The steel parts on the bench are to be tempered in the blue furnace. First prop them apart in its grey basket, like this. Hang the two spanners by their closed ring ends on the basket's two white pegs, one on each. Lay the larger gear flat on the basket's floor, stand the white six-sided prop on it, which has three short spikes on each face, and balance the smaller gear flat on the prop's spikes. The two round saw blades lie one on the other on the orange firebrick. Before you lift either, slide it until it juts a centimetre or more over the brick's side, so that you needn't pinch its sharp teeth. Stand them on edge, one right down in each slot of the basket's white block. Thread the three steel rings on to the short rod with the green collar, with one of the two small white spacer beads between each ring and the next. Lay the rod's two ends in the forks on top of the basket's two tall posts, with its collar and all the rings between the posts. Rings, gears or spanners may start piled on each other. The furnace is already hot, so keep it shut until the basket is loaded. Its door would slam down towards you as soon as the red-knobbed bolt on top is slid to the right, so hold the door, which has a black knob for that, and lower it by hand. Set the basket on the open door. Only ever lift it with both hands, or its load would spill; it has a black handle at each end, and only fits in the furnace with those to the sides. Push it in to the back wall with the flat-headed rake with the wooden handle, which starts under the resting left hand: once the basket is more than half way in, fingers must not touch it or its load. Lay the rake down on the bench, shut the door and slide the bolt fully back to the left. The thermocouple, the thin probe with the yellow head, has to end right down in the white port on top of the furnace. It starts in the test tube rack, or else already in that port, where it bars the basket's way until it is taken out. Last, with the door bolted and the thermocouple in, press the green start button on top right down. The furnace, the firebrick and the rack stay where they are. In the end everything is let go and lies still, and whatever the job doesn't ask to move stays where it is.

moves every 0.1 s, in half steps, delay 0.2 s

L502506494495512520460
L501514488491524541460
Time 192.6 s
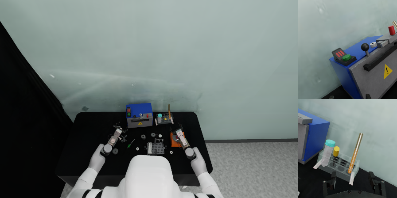C546 R564763425470506595589465530070e602741287 L455766429535510593586536464070e408741294

L497510486489532551460
L499512484488534555479
L499512484488536559491
L501512482486538563500
L499512484486540565500
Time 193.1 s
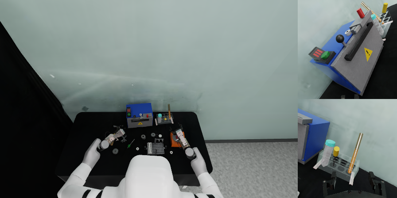C546 R564763425470506595589465530070e602741287 L456771425547536581555559441020e399731299

L499510484486540563500
L499510486486538563500
L499510486488538563500
L501510486486540563500
L505512486486540563500
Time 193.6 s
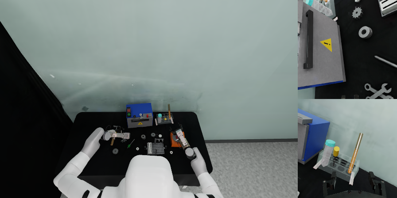C546 R564763425470506595589465530070e602741287 L455776419540573556492563423019e396719311

L507508488486540563500
L507512486486540563500
L507510488488538557500
L505510488487534551500
L503510490489530547500e543466551
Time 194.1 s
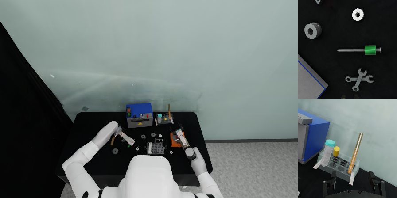C546 R564763425470506595589465530070e602741287 L454781414506593535436531430019e404712327

L505510490489528545500e545462551
L500504494494518528500
L502498502499506508500
hold
hold
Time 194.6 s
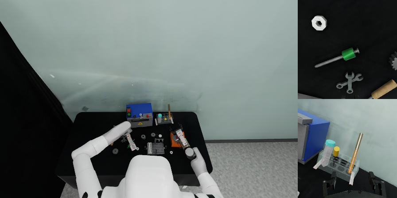C546 R564763425470506595589465530070e602741287 L455783411481594529417500445019e413707337

hold
hold
L498526502
L496550506
L494554502
L494542502e509494507
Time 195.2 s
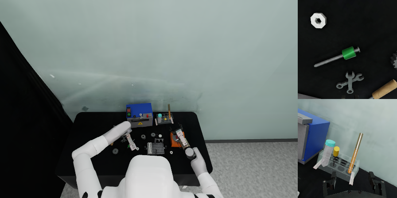C546 R564763425470506595589465530070e602741287 L454785413482594529417501444019e413707337

L498524502502500502492e505484510
L496508504502500502492
L500502500500500500495
hold
L500500500500500500489
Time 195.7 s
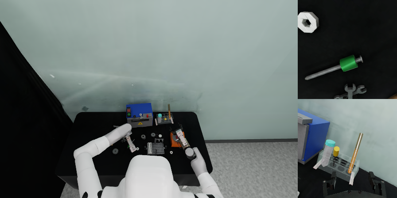C546 R564763425470506595589465530070e602741287 L453793413481594529417500444013e415707338

L500500500500500500489
L500500500500500500493
L500500500500500500493
L500500500500500500493
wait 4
L502476498500502500493
L504452496500504500493
L523452476502530500493
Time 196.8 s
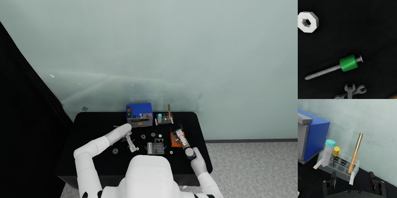C546 R564763425470506595589465530070e602741287 L454792413481594528417500444008e414706338

L539466457502552500493e457458487
L548478435500568500493e453454483
L552474430500576502493
L553476426500578502493
L555480424500578500493
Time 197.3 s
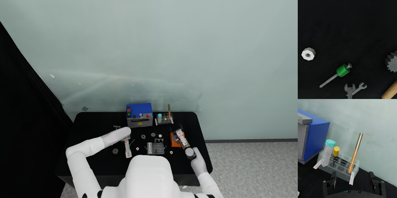C546 R564763425470506595589465530070e602741287 L463784403494594534402500482008e407699335

L553496424500576500493
L553512426500576500493
L555522422498576500493
L553526422498576502493
L548524433500566502493
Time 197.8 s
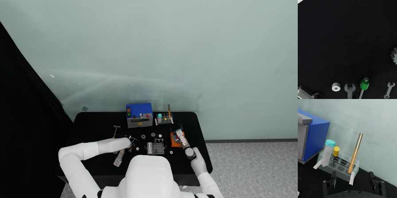C546 R564763425470506595589465530070e602741287 L478782384518594530414500551008e400695331

L544522439500558500493
R475492482494486494460 L531526460498540500493
R450482465487472489460 L519532477498524502493
R424468447483458481460 L512534493500510502493
R409464434480450477479 L508534497
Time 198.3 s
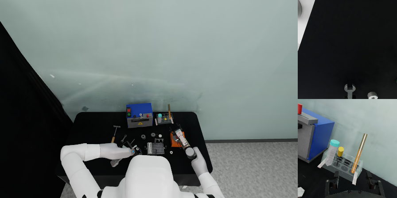C546 R560762423464510593586464537049e604739287 L489789370529594518449500586009e402694333

R401454430480446477490 L502522500
R399454430478446475500 L500508500
R397458429478444475500 L500500500500500500514
R397464429480442475500 L500500500500500498508
R401500434480444477500 L500500500500500498505
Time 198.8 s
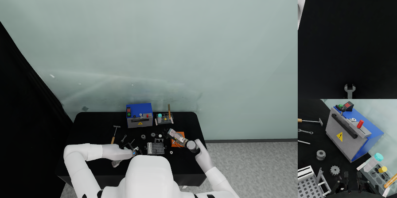C546 R539756407434535567555462574018e615730290 L490794369529594517451500587009e405696334

R404530438480448477500
R408562440478452477500 L494476498
R412568442481452479500 L490448497
R414576442481452481500 L466452536502484500500
R416574443481454481500 L441472574502470500500
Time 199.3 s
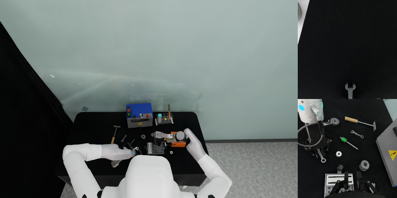C546 R512762387423561516500475597018e607725310 L489791369529594516452500587016e403695334

R418574445481456479500 L420488597502460500500
R422570447483458481500e407478576 L415490604502458500500
R437556458487466485500e420472561 L413492606502456500500
R458544469491472485500 L415492606502456500500
R477522485493486492500 L422492595502460500500
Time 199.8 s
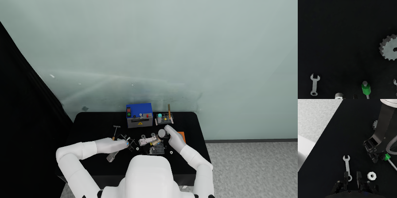C546 R492781372435572475460495591018e587724328 L473786387524594524429500570016e399692330

R492508499 L430492587502466500500
R502502504e509476513 L452494563502476498500
Re511470515 L469496544500482498500
R508502503 L489498521500492498500
R504500502 L497498508
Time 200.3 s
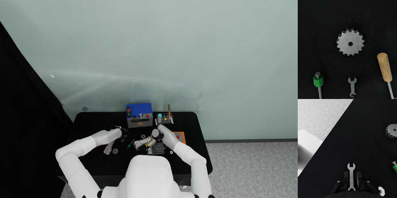C546 R487785369441573467452501588018e579721333 L456785408516594531411500546016e400692331

hold
hold
hold
hold
hold
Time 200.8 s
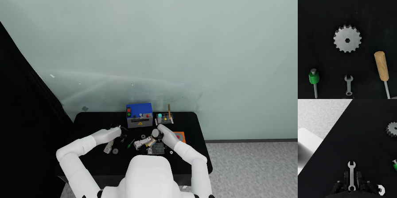C546 R488785369441574467451501587018e580719334 L455784409515594531410500544016e400692332

hold
hold
R492522495 L502524504
R483546491 L505550508
R485550485 L504554502
R489540489 L504544500
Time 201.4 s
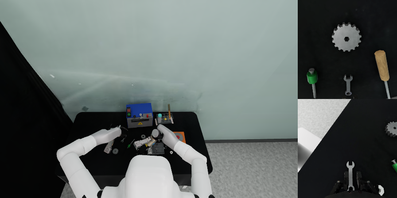C546 R487786369441574468452500588018e580719334 L455785410516593532410500544016e401693332

R496522494500498500493e492492507 L502524500
R498512496500498500493e499484510 L502514498
R504506502502500498495 L500506498
R502504502 L502504498
R500502500500500500488 L502504498500500502485
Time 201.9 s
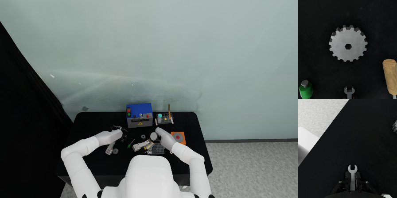C546 R484793367441573467451500587013e576720335 L455794411516594531410500544016e404696334

R500500500500500500489 L502504498500500502485
R500500498500500500493 L502502496498500500493
R500500498500500500493 L502502496498500500493
R500502500500500498493 L502502498498500500493
hold
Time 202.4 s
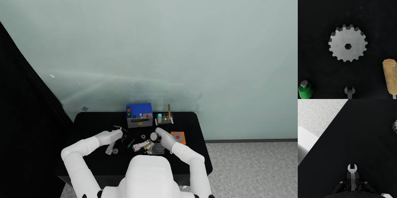C546 R485794367441574467451500587008e577720335 L455794411515594531410500544009e404696334

hold
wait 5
R502474500 L502478496
R502450500 L504454494500504500493
R500414504 L528444476504526500493
R502394504504498502493 L553446454506546500493
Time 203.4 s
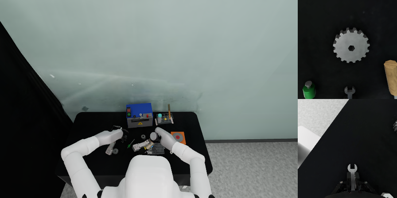C546 R485791367442575467451501587008e578718336 L456793409515595529411500545009e404695334

R505376508508496501493e537432522 L571456427502560498493
R507366508508494499493e534420524 L577460421502566498493
R535382518524484492493 L581482419504570500493
R558398522537476488493 L583504418504570498493
R582442531553468480493 L575518423502562498493
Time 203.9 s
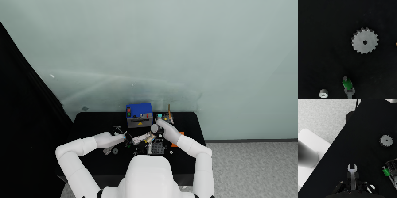C546 R487764368445577469448497585008e586704339 L471784392527594519441500581009e401688333

R594478534561460478493e555408488 L564520436502554500493
R600496531561458476493e559410480 L546522461502534500493
R607496537564458472493 L533524482502518498493
R602496533562458474493 L518528497502508498493
R598496528561458476493 L510530503
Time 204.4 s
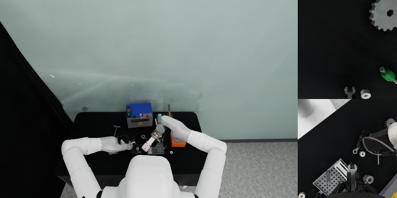C546 R507755375465593494424475560008e598686338 L485789376533594506481500598009e406686337

R590526524555462478493 L507516508
R579556519547466481493e553502452 L505502508
R552594503525480488493e526524476 L503498508502500500514
R525616490510490493493 L502496506502500500508
R509602491 L502496506502500500505
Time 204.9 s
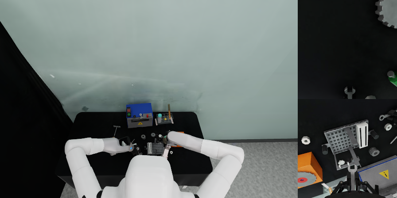C546 R531759386480591538404473513008e613680326 L487794375533594505484501599009e408689339

R506578494 L500498506
R501550508 L496472504
R499538514500500500493 L490448503
R499518510 L464424508500482500500e452472467
R500508500 L439416514500466502500e439476450
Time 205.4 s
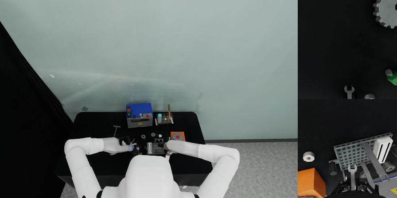C546 R535781387481589541403476508008e612688327 L487792375532595505484500599015e407688337

L409428520500456504540
L393444519500454504540
L381472518500456504532
L379488518500460504513
L391512513498470504500
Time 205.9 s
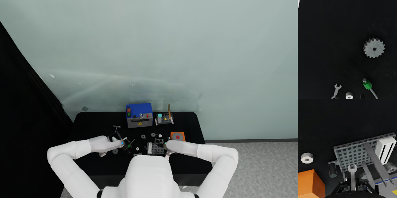C546 R535782388481589541403476508008e611689328 L466777378525596513453500588050e393682325

L404530510500478502500
L430534505500488500500
L452528501500492500500
L478512503
L492502503
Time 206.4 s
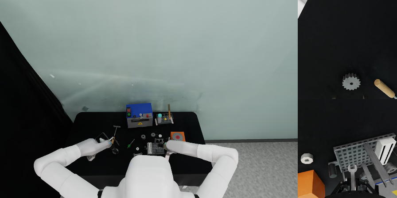C546 R535782388481589541403476508008e611689328 L442782380520597517436499577058e386683314

L500498502
L502496502
L502496502
L502498502
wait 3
R500502506
R499504512
R499504516
R499504516
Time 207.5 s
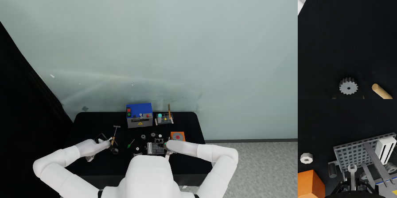C546 R535783389481589541403476508008e611689328 L441783380519597517435499576058e385683314

R499506516
R499508514
R499506508
hold
R498500498500500500514
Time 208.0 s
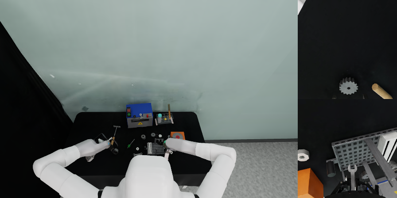C546 R535784392481589541403476508008e609689329 L441783380519597518435499576058e385683314

R500500498500500500509
R500500498500500500506
hold
hold
hold
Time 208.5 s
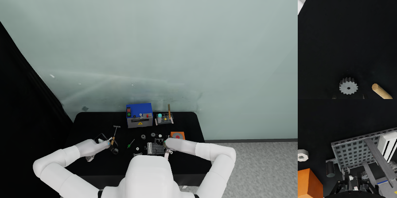C546 R535784393481589541403476508017e609689330 L441783380519597518435499576058e385683314

R505478490
R511454481
R507430488
R504422494
R492420499496504502500
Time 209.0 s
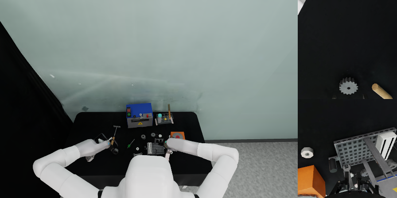C546 R536779390481589541403476508017e611687328 L441783380519597518435499576058e385683314

R484422499492510505500
R458442497481524513500
R439464490469536520500
R429480489465542522500
R427488487462546525500
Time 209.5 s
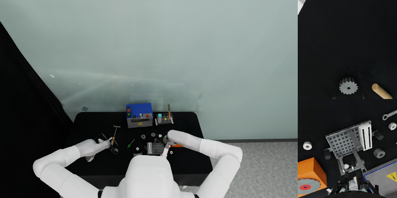C546 R531763387480593532407472525017e611682328 L441783380519597518435499576058e385683314

R425494483460546525500
R425494485460546525500
R425500483460546525500
R425504483460548525500
R425508481458548525500
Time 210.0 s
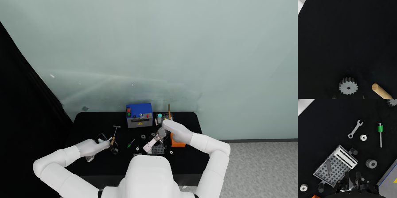C546 R512760382468594508435472570017e601687335 L441783380519597518435499576058e385683314

R425508481458546525500
R431518483463542522500
R437528484467538520500
R459550487477526514500
R478568493486514507500
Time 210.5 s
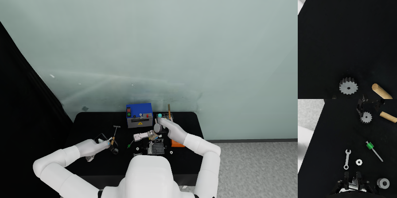C546 R494763377448585493474493596017e594698338 L441783380519597518435499576058e385683314

R490578495492506503500
R496578496
R500568498
R500558498
R500532498
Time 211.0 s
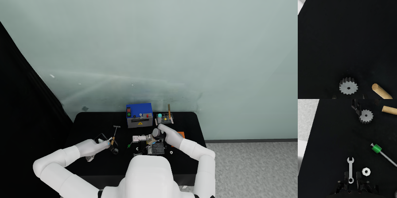C546 R489777376443582491484500599017e590709336 L441783380519597518435499576058e385683314

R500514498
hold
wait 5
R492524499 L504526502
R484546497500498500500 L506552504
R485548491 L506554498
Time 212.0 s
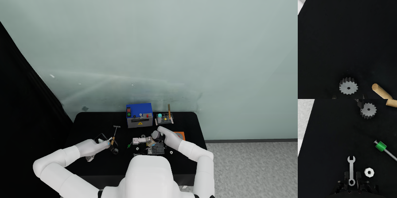C546 R489785376443582491484500599017e588712336 L441784381520596518435499576058e385683314

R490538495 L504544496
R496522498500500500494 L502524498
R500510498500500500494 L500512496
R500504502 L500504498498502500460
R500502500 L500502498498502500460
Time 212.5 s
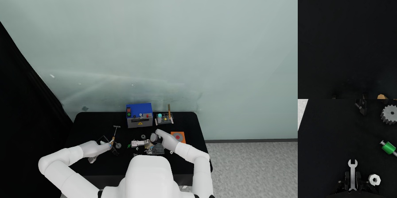C546 R486794375443582490483500599013e584716335 L442792381520596518435499576058e388686318

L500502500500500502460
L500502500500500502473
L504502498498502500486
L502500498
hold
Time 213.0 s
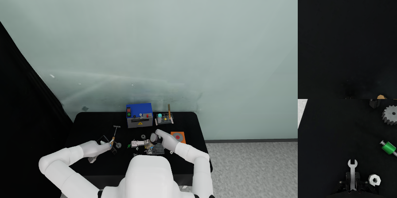C546 R486794375443582490483500599011e583716335 L442793381519597518435499576002e388686318

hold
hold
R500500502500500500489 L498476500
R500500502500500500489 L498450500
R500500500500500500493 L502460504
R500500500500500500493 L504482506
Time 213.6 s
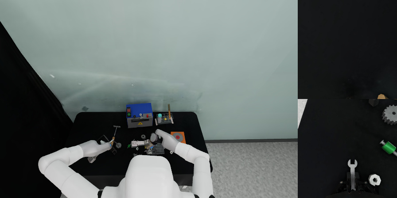C546 R486794375443582490483500599008e583716335 L441792380519597516436500577000e388686318

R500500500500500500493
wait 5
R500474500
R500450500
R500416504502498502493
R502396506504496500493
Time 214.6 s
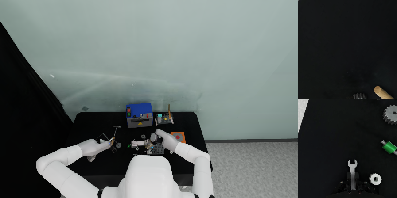C546 R487792375444582490483501599008e584714336 L442787381519597517436499577000e387684316

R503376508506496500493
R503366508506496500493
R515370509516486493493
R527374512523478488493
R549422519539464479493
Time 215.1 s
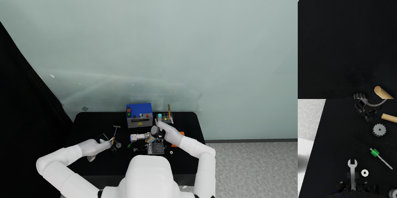C546 R488765375446584490479498598008e590703338 L442787381519597517436499577000e387684316

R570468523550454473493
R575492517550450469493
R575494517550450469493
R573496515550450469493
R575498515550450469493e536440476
